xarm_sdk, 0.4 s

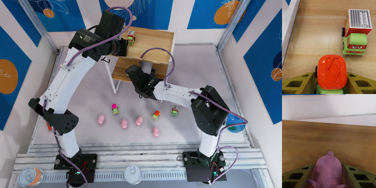R 423 -47 185, 90 -18 -39, -18 -98 2, 31. L 403 74 369, 72 -14 -68, -19 -98 0, 31. Camera -110 -11 850, 50 0 -87, -2 -100 -1
right.set_servo_cartesian([423.2, -47.0, 185.3, 176.7, -66.7, -7.4])
right.set_gripper_position(287)
left.set_servo_cartesian([403.2, 73.9, 368.7, 179.7, -47.1, -10.7])
left.set_gripper_position(279)

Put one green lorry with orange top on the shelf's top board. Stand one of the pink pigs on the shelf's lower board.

right.set_servo_cartesian([424.3, -45.9, 187.2, 177.8, -67.0, -8.4])
right.set_gripper_position(236)
left.set_servo_cartesian([403.3, 73.9, 368.4, 179.7, -47.2, -10.7])
left.set_gripper_position(231)
